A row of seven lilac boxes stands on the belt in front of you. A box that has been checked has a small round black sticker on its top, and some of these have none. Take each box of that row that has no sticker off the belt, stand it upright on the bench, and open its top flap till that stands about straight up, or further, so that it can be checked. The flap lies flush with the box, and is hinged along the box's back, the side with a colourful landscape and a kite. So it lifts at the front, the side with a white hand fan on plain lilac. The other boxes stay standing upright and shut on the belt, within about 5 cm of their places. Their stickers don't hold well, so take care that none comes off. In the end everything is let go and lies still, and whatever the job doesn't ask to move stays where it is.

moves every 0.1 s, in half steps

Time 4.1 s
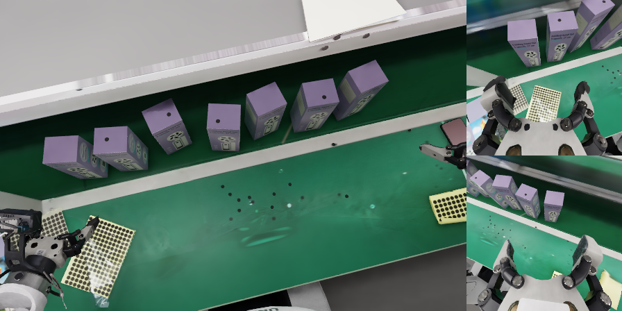C575 R599652305453558567582499558121e624652195 L408678267506557582600498493121e439665150

L491526512510498500493
L482550525520494501493
L484572525521494497500
L493548513511498496500
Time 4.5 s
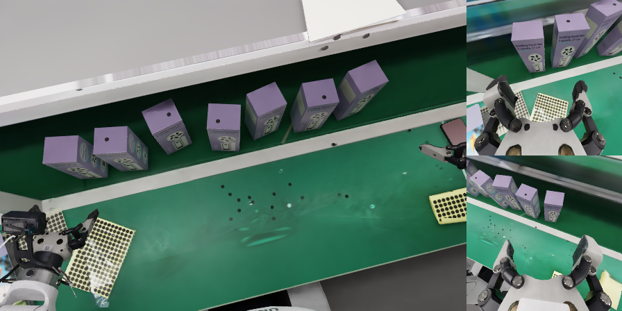C575 R599652305453558567582499558121e624652195 L405686272503547588600500496114e445667151

L491546514511496496494
L484550525520494501494
L483570527521494499500
L492546517513498497500
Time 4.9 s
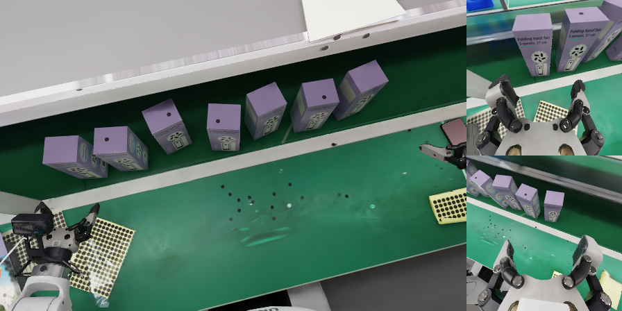C575 R599652305453558567582499558121e624652195 L401696276500535594600501500108e448668154

L492546519513498497494e487504511
L483552527518496500494e481508520
L484566525516496500500
L492544519511496498500
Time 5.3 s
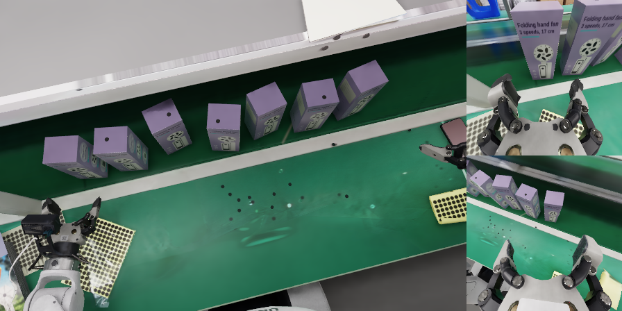C575 R599652305453558567582499558121e624652195 L398706281497523597600500503103e445670158

L495536519504498499500
L496528524504500499500
L496528524504500499500
L497522520
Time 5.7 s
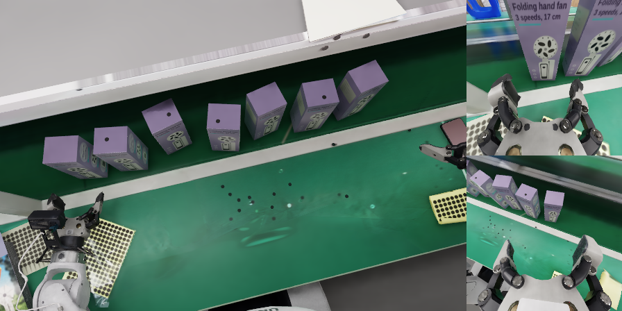C575 R599652305453558567582499558121e624652195 L397711284497520598600500504103e444671162

L499518514
L499512512502500500500
L500512510
L500512510
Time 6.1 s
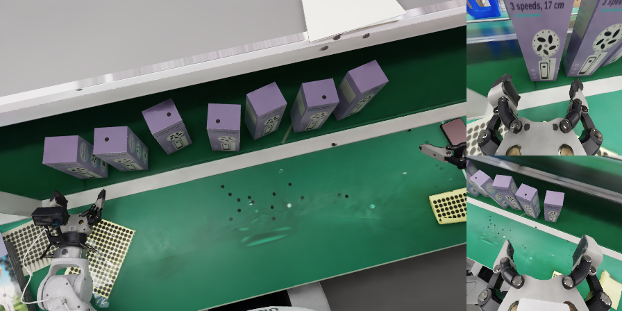C575 R599652305453558567582499558121e624652195 L397714287496519598600500504103e442671165

L498510510
L498508510502498500500
L500508508
L503506505
